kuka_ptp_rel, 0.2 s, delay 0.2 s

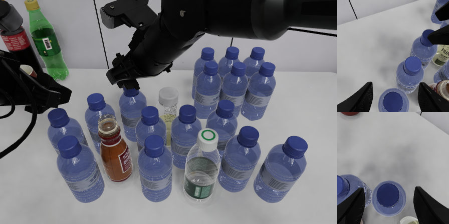R joints 44 115 -93 0 32 -3, 400 56 185, 48 46 -75, 69 -72 0, 53. L joints -24 70 -46 2 23 -1, 320 177 209, 66 -28 -69, -40 -92 -1, 53. Camera 34 -16 440, 72 0 -70, 1 -100 1

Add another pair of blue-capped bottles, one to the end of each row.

R: PTP_REL {A1 0.02, A2 0.46, A3 0.57, A4 -0.02, A5 -1.10, A6 0.03}
R: GRIP(53.0)
L: PTP_REL {A1 -0.08, A2 0.92, A3 1.36, A4 0.30, A5 -2.27, A6 -0.34}
L: GRIP(53.1)
